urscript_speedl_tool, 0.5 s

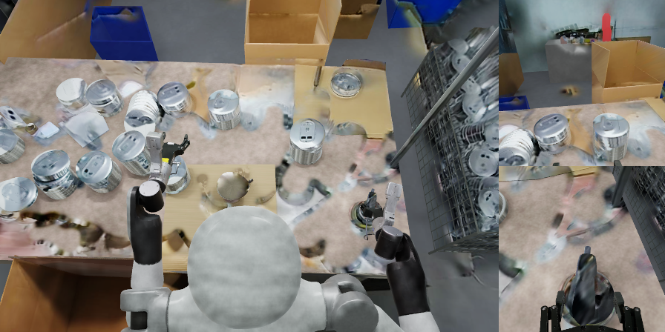R 425 1191 385, 18 73 66, 96 1 -27, 62. L -275 1016 583, 11 29 95, 99 1 -12, 69. Camera 1328, -2 91 42, 100 2 0

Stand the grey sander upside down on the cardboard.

speedl(in_tool([0.003, -0.001, 0.124, -0.01, -0.27, 0.01]), a=5) # right
rq_move(23) # right
speedl(in_tool([0.000, 0.000, 0.000, 0.00, 0.00, 0.00]), a=5) # left
rq_move(0) # left
